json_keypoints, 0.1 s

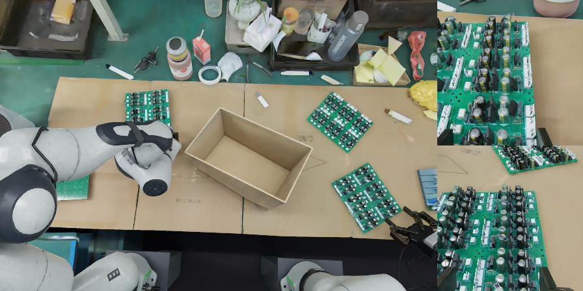R 242 -616 48, 70 41 -58, 51 -86 -1, 77. L 517 247 35, 71 15 -69, 18 -98 -3, 78. Camera 164 7 1073, 28 1 -96, 4 -100 0
{"right": {"points": [158.4, -665.2, 118.6, 217.5, -573.5, 48.8, 266.8, -657.5, 48.2]}, "left": {"points": [431.2, 229.3, 117.5, 525.5, 199.0, 33.8, 507.7, 295.7, 36.5]}}

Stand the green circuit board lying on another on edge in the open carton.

{"right": {"points": [158.4, -665.2, 118.5, 217.3, -573.3, 48.7, 266.9, -657.7, 48.1]}, "left": {"points": [432.5, 228.5, 115.0, 526.9, 196.0, 32.3, 511.5, 292.8, 35.0]}}
